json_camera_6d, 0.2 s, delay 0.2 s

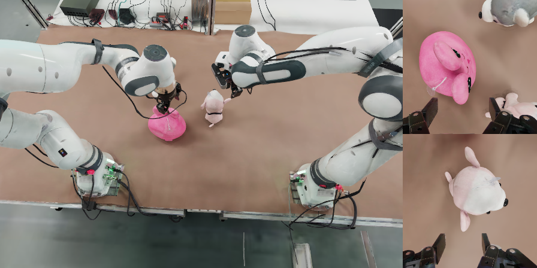R 144 -209 1036, -1 41 91, -38 -84 38, 54. L -131 -132 969, 5 33 94, 52 -82 26, 71. Camera 1064, 1 -41 -91
{"right": {"position": [0.144, -0.209, 1.036], "rotation": [-0.924, 0.347, -0.162, -0.383, -0.843, 0.377], "gripper": 0.054}, "left": {"position": [-0.131, -0.132, 0.969], "rotation": [-0.856, -0.474, 0.207, 0.515, -0.818, 0.257], "gripper": 0.071}}

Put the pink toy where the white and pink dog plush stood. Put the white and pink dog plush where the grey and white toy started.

{"right": {"position": [0.144, -0.209, 1.036], "rotation": [-0.924, 0.348, -0.161, -0.383, -0.843, 0.377], "gripper": 0.054}, "left": {"position": [-0.141, -0.129, 0.967], "rotation": [-0.841, -0.496, 0.216, 0.538, -0.810, 0.235], "gripper": 0.070}}
